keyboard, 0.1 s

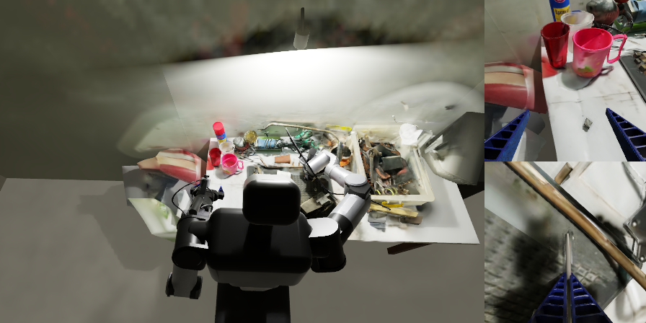R 399 1348 613, 10 97 22, 76 -21 61, 7. L -176 1245 516, 13 56 82, 98 3 -17, 103. Camera 1369, -1 88 47, 100 1 0

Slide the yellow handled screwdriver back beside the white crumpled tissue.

R> x7
